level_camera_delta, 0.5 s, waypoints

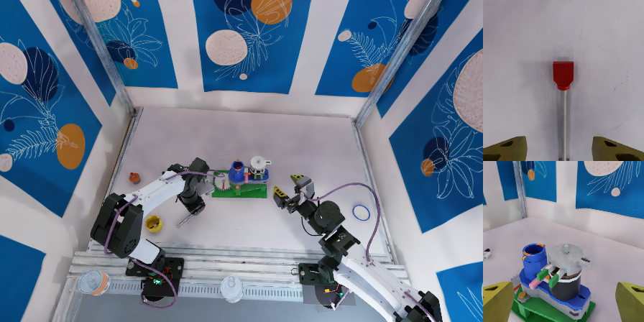R 167 750 397, -57 4 82, 82 0 57, 68. L -166 923 391, 0 100 2, 68 2 -73, 42. Camera 991, 2 84 55, 100 -3 0

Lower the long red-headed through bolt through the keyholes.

R501500500500500500499 L496502494500500498499
